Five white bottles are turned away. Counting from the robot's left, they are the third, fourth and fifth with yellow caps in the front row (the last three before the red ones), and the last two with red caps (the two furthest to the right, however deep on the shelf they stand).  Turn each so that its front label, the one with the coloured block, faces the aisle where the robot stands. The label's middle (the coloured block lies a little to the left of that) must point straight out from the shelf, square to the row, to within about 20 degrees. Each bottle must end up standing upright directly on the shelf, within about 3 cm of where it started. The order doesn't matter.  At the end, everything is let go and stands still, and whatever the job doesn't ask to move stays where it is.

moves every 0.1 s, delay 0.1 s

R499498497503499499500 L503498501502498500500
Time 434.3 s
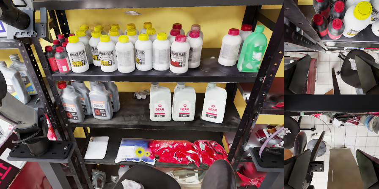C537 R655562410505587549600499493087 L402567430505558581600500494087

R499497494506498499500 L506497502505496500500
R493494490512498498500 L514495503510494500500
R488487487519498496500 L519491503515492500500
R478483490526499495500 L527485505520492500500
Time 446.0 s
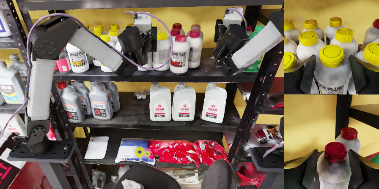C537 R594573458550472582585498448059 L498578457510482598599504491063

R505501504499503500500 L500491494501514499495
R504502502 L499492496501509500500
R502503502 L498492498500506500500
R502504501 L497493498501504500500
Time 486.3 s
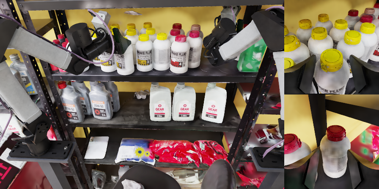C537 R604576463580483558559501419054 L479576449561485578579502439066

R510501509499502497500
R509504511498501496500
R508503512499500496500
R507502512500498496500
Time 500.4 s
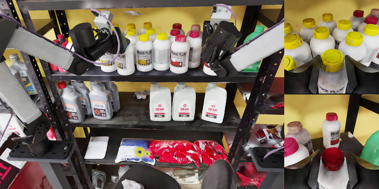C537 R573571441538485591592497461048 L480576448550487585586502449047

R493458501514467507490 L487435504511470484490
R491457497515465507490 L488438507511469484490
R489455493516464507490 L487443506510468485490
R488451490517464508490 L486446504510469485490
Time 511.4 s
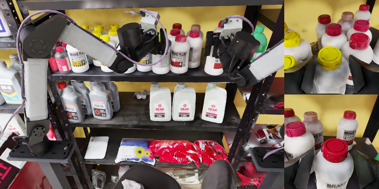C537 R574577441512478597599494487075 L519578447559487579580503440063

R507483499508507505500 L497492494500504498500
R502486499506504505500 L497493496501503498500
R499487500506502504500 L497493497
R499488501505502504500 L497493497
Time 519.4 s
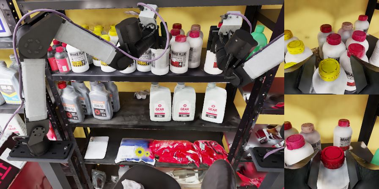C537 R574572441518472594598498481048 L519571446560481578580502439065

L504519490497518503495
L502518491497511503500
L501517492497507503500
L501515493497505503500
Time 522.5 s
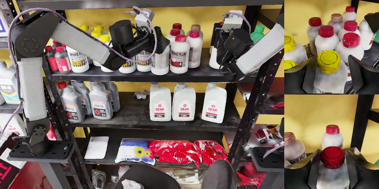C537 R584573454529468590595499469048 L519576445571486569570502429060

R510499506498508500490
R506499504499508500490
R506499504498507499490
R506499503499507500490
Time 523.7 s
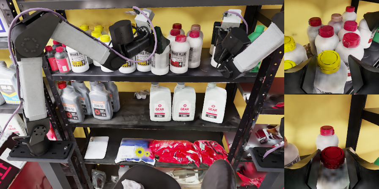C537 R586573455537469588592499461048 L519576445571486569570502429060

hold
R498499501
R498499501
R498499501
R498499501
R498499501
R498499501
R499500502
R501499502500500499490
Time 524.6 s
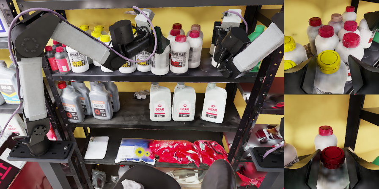C537 R587573455537469587592499460048 L519576445571486569570502429060

R504499504499502499490
R507499506499504499490
R512499508499507499490
R517502509499509499490
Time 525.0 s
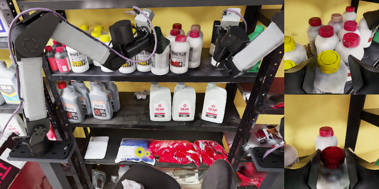C537 R587572457538469587591499459048 L519576445571486569570502429060

R521504510498511499490
R521503509498512500490
R521501509499512500490
R520500510499511500490
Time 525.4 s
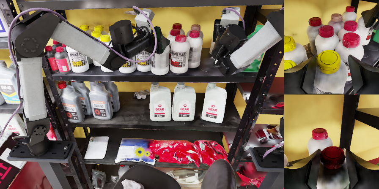C537 R591572460547470583587497450048 L519576445571486569570502429060

R520501510499511500490
R520502510499510500490
R520502510499510500490
R520502510499510499490
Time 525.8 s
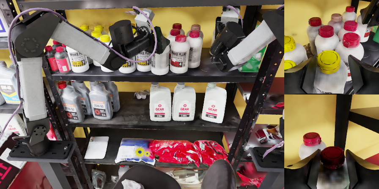C537 R596572464554470579582497442048 L519576445571486569570502429060

R519501510499509499490
R519501510499509499490
R519501510499508500490
R519501511499508500490
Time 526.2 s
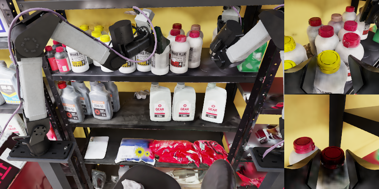C537 R601572468561471573576497435048 L519576445571486569570502429060

R519502511499507500490
R518504512498506499490
R517504512497504499490
R516505512497504499490
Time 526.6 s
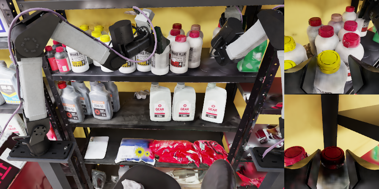C537 R607572471567471569571499430048 L519576445571486569570502429060

R514505511497503499490
R512505510497503499490
R509506507497502499490
R506506506497501500490
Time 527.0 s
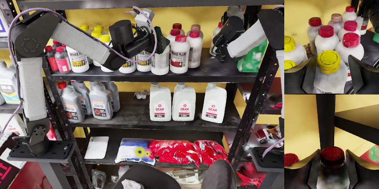C537 R610571473569471566569499427048 L519576445571486569570502429060

R506516504494502500490
R506525503491503500490
R506528502490504500490
R506524502492503499490
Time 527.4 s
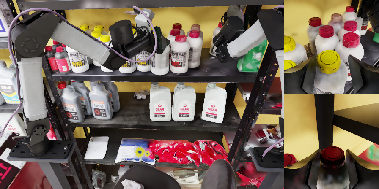C537 R611573473570472566568497426048 L519576445571486569570502429060

R505525502491503499490
R505525502491502499490
R505525502491502499490
R504513502496501499514
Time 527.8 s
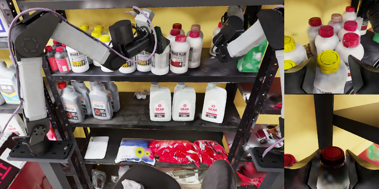C537 R611573473571473565567498426048 L519576445571486569570502429060

R503501502500499500509
R503501502500499500507
R503505502
R503505502
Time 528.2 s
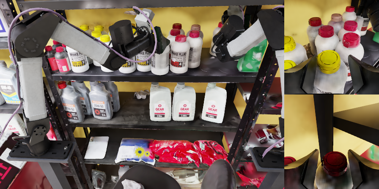C537 R611571473571472565568500426057 L519576445571486569570502429060

R503506502
R503506502
R503505502
R503506501
R503506501
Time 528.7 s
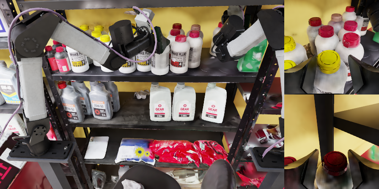C537 R611571474570471565568500427057 L519576445571486569570502429060

R503506500
R502506500
R501506499497501499500
R500506499497501500500
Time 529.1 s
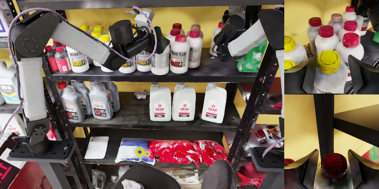C537 R612571474570471565568500427057 L519576445571486569570502429060

R499506499
R499506499
R499505498
R499505498
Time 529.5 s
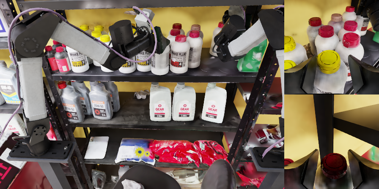C537 R612572474570471566568499427057 L519576445571486569570502429060

R499505498
R500504498
R500503498
R501502498
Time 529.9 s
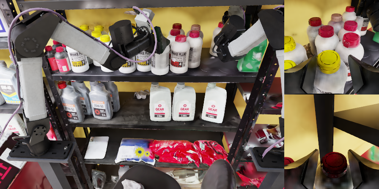C537 R612572474570472566568498427057 L519576445571486569570502429060

R501501498
hold
hold
hold
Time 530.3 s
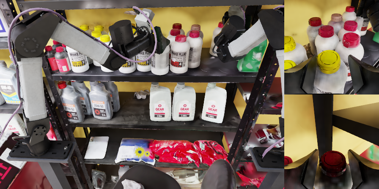C537 R612573474570473565568498426057 L519576445571486569570502429060

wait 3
R498500499
R497500498500501500500
R494500495
R491500494500502500500
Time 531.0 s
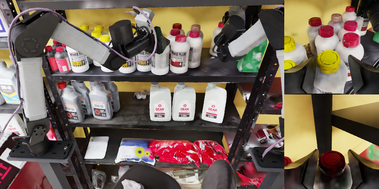C537 R613573474571473565567498426057 L519576445571486569570502429060

R487500492
R485500491501502500500
R485500490
R486502490501501501500
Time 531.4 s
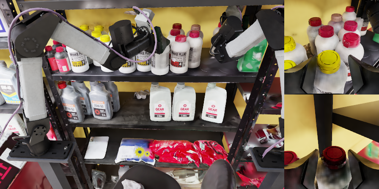C537 R609573471572474564566498425057 L519576445571486569570502429060

R486503490
R486504491500499500500
R486501491501497500500
R487499491501495500500
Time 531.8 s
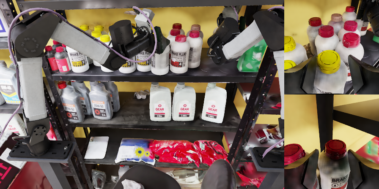C537 R605574469572475565566497425057 L519576445571486569570502429060

R486496492503493500500
R485493494504492500500
R482494498505489499500
R480495500505487498500
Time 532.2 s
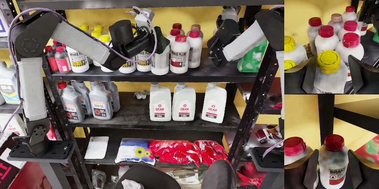C537 R602574465569475568569497428057 L519576445571486569570502429060

R478495503505485498500
R476493505506484498500
R473494509505483498500
R471497511504482498500
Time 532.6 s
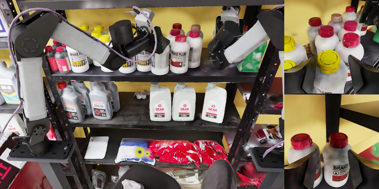C537 R598574465562473574576498436057 L519576445571486569570502429060

R471500514502482498500
R471501515500482498500
R476500513500485499500
R477500513500486499500
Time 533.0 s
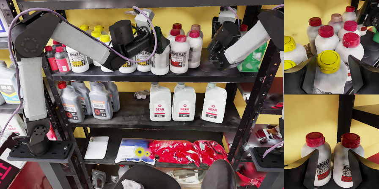C537 R593574468552472581584498445057 L519576445571486569570502429060

R478501513500487499500
R481501511499489499500
R482498511500490500500
R484496511500491501500
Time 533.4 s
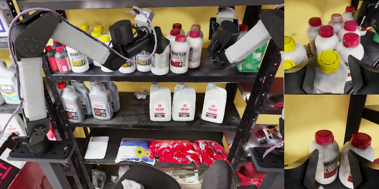C537 R590576470546474585588496452057 L519576445571486569570502429060

R485493509501492501500
R489489510503494501500
R492486511504495501500
R494484512505496501500
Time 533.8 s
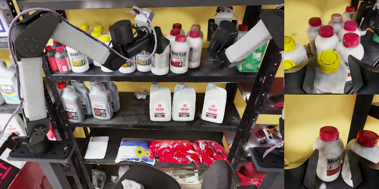C537 R589577471543476587589495455057 L519576445571486569570502429060

R495485511505496501500
R494488509504496501500
R495490508504496501500
R496490508504497501500
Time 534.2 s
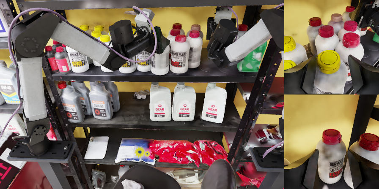C537 R588576472542475588590496456057 L519576445571486569570502429060

R496490508504497501500
R497490507504498501500
R498492506503498501500
R499497504
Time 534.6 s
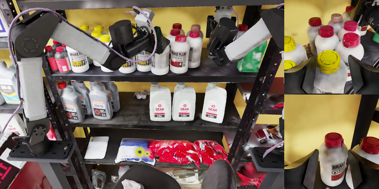C537 R587573473540473588591498458057 L519576445571486569570502429060

R499501503
R499502502
R499503502
R500504501
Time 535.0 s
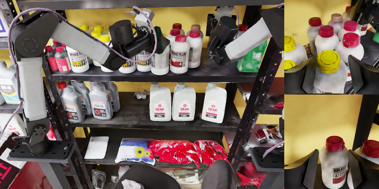C537 R587572474540472588591499459057 L519576445571486569570502429060

R500505501
R500505501
R500505501
R500504501
R500504500
R500502500
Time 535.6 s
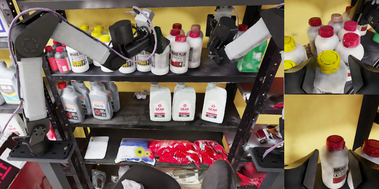C537 R587573474540473588591499459057 L519576445571486569570502429060

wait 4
R501500502
R502500505500499500500
R505499510
R506498514500498500500
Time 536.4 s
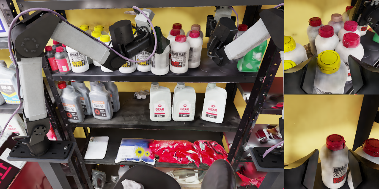C537 R588573475540473588591499458057 L519576445571486569570502429060

R507499518
R506501519498497499500
R502503514498497499500
R501503513498497499500
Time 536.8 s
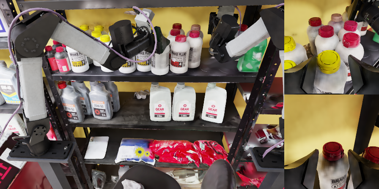C537 R591572480540472587591500458057 L519576445571486569570502429060

R500503512498497499500
R500502512498498499500
R502502511
R501502510
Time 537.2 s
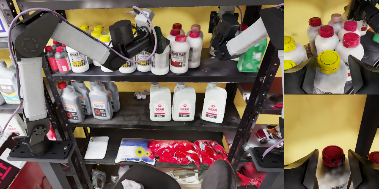C537 R592572483539472588591500459057 L519576445571486569570502429060

R501502509
R499504504
R496506500
R495506498
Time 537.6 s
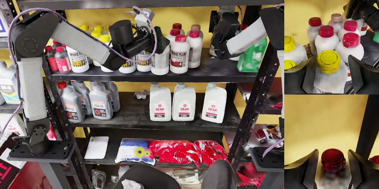C537 R593572485539472588591499459057 L519576445571486569570502429060

R496506498
R496506498
R495506498
R496506498
R496506498
R497506499
R498506499
R498505499
R498504499
R498502500
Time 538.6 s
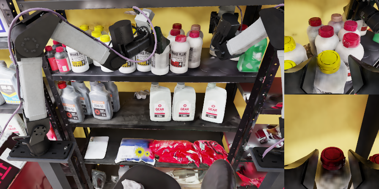C537 R593573485539473588591499459057 L519576445571486569570502429060

R498501500
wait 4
L497500503
L495500506
R500500500500501500473 L496500505500500500470
R500500500500501500473 L496501504500500500470
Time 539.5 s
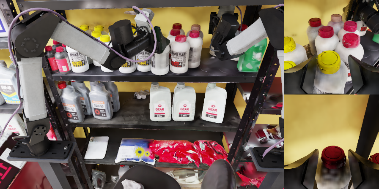C537 R593573485538473588592499460047 L518575446571485569570502429049

R500500500500501500484 L498502502499500501481
R500500500500501500484 L499502501499500501484
R500500500500501500484 L499502501499500501484
L499502501500500501484
R500494499503500501490 L498495500501500499490
R500488499505500501490 L498488500502500497490
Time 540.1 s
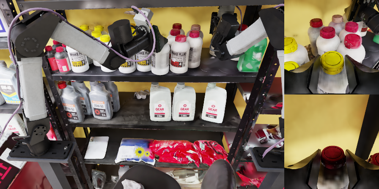C537 R593573485538473588592499460047 L518575446571485569570502428047

R498475495509501502490 L496472500504495493490
R496462491513501503490 L494457501506491490490
R491454484516503504490 L493448501507484487490
R487447477518504505490 L491438502507478485490
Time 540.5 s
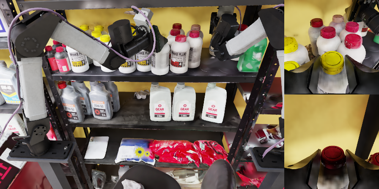C537 R591573484539473588591498459047 L518575446568485571572501431047

R488448470519505505490 L491436503507473486490
R493449464519507506490 L491436505506470485490
R502453457518508506490 L491438506507468485490
R511455453517510507490 L491447507505466485490
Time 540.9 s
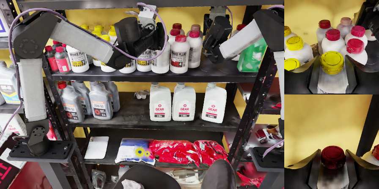C537 R583573478541471587590496456047 L518569445551484584586501448047

R513458453514509508490 L490463506503466488490
R513461455511509507490 L490472503502467489490
R512463461509507507490 L490475501502468490490
R512465467509506507490 L490472499503468489490
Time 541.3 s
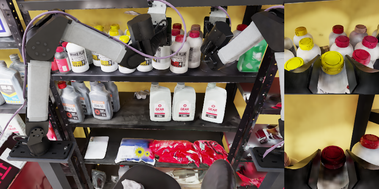C537 R583573468546470583587499451047 L518569446526485595597504475047

R512475475506505505490 L491469497504471489490
R511485481503505503490 L492469495505473489490
R512492486500505501490 L494474494505478490490
R512500489496506500490 L497480494504482490490
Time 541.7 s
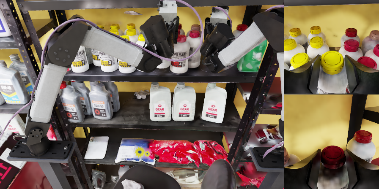C537 R583573465548470582587500450047 L518566446499481598600503502047

R511499489496505500520 L501498495502488494490
R511499489496505499520 L506513496500493497490
R510498489496505499516 L507512497500497499490
R508491491499502500500 L509513497499499501490
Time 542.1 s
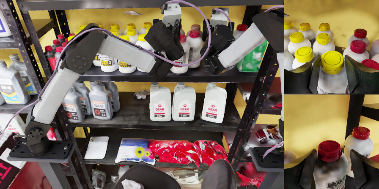C537 R584575464549472582586498448065 L517572446486483598599502515047

R507489490499500500500 L510512497499500502490
R506489491499497500500 L508500497501502501520
R505489494500494501500 L507494497502504501520
R505489497500492501500 L509497495502508501523
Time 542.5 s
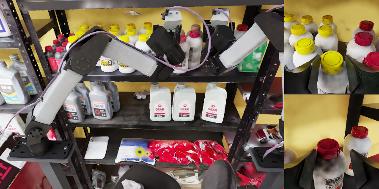C537 R584575462547473584587497450065 L516574446484485597599501517065

R506489499501491501500 L509502495501511503507
R506487500501490501508 L511503495501518503508
R508486501502489501508 L515504497500524503500
R508485500502489501507 L516504499500528504500
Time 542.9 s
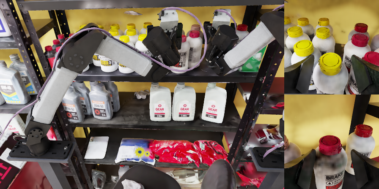C537 R583576462539474588591496458073 L516573445496482598600499504075

R506485500503488501500 L516506499499531505500
R505485499503488502500 L514509501498531505500
R505485499503488502500 L513511500497531506500
R505484498503488502500 L514513497497532506500
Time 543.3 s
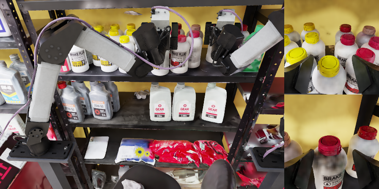C537 R583577462530475592595496468075 L517571445523480595597500476075

R504484497503488502500 L514514494497532506500
R504485497503488502500 L514516492497532505488
R504486497503488502500 L514516491497532505488
R505485497504490502493 L510516492497528505493
